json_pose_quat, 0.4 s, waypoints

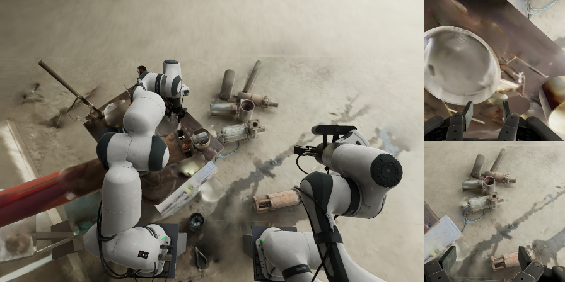R 351 -368 410, 50 0 -86, -1 -100 -1, 89. L 636 235 123, -33 9 -94, -16 -99 -4, 48. Camera 55 -12 1121, 41 2 -91, 2 -100 -2
{"right": {"position": [0.351, -0.368, 0.410], "rotation": [0.004, -0.965, 0.005, -0.261], "gripper": 0.089}, "left": {"position": [0.636, 0.235, 0.123], "rotation": [0.033, -0.982, 0.075, 0.172], "gripper": 0.048}}

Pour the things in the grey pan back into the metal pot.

{"left": {"position": [0.627, 0.246, 0.151], "rotation": [0.031, -0.981, 0.081, 0.172], "gripper": 0.089}}
